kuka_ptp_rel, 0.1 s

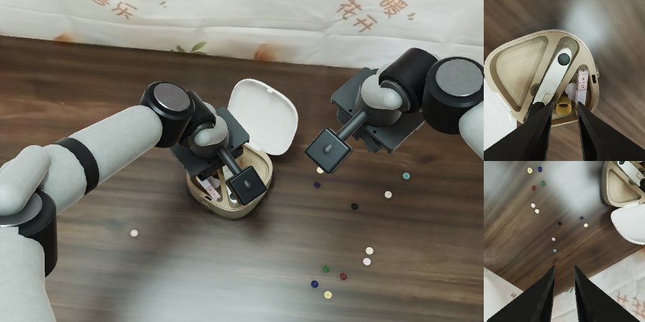R joints -62 37 -60 -90 -22 -8 -82, 493 -90 205, 0 0 -100, 64 77 0, 22. L joints -60 23 -78 -61 -23 -12 -59, 495 126 57, 0 1 -100, -70 72 0, 30. Camera 21 21 1118, 42 5 -91, 12 -99 0

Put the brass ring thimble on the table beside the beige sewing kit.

L: PTP_REL {A1 0.07, A2 -0.07, A3 0.01, A4 0.09, A5 -0.08, A6 0.04, A7 0.08}
L: GRIP(30.7)
